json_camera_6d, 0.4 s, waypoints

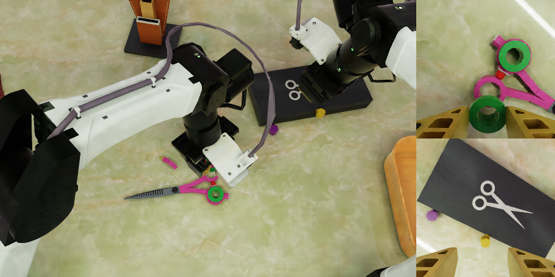R 208 -107 681, -9 11 99, 75 -65 14, 41. L 6 45 695, 14 58 81, -75 59 -29, 29. Camera 707, 4 -42 -91
{"right": {"position": [0.208, -0.107, 0.681], "rotation": [-0.659, -0.752, 0.021, 0.747, -0.650, 0.137], "gripper": 0.041}, "left": {"position": [0.006, 0.045, 0.695], "rotation": [0.644, 0.565, -0.515, -0.752, 0.591, -0.293], "gripper": 0.029}}

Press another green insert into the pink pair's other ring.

{"right": {"position": [0.208, -0.107, 0.680], "rotation": [-0.658, -0.752, 0.019, 0.747, -0.651, 0.136], "gripper": 0.042}, "left": {"position": [0.005, 0.054, 0.712], "rotation": [0.650, 0.568, -0.505, -0.751, 0.581, -0.312], "gripper": 0.000}}
